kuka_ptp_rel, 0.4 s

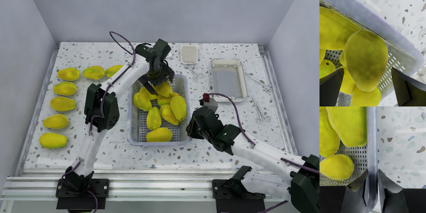R joints 44 63 33 -19 15 44, 221 -119 96, 65 26 -71, 2 -94 -33, 14. L joints -34 135 130 -69 -3 -74, 418 -5 111, 27 -12 -95, 62 -74 27, 79. Camera -159 7 962, 49 0 -87, 1 -100 0

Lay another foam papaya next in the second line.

R: GRIP(0.0)
L: PTP_REL {A1 -0.04, A2 0.91, A3 -0.67, A4 1.56, A5 -0.02, A6 -0.04}
L: GRIP(79.4)
